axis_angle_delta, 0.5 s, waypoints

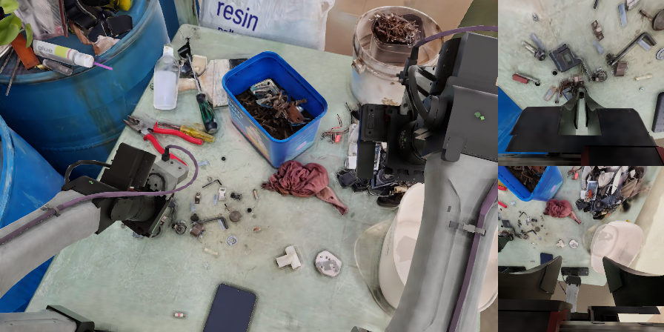R 278 -275 297, 46 0 -89, 1 -100 1, 87. L 252 145 31, 35 -20 -92, -49 -87 0, 9. Camera -25 -88 815, 49 5 -87, 11 -99 0

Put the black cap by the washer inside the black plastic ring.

right position: 0.0 0.0 0.0
left position: -0.1 0.0 -0.3; rotation: 0.59 0.81 -0.05 0.7; gripper: 2.4
